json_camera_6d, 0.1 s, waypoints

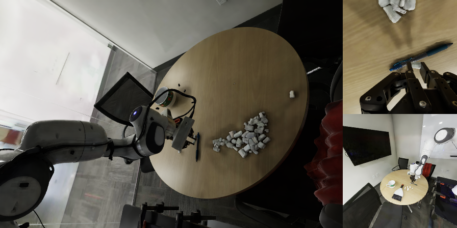R 101 128 905, 67 38 64, -42 90 -9, 20. Camera 741, -68 -35 -64
{"arm": {"position": [0.101, 0.128, 0.905], "rotation": [0.610, 0.204, -0.765, -0.418, 0.904, -0.092], "gripper": 0.020}}

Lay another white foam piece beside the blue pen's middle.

{"arm": {"position": [0.086, 0.150, 0.921], "rotation": [0.693, -0.042, -0.719, -0.228, 0.935, -0.274], "gripper": 0.000}}
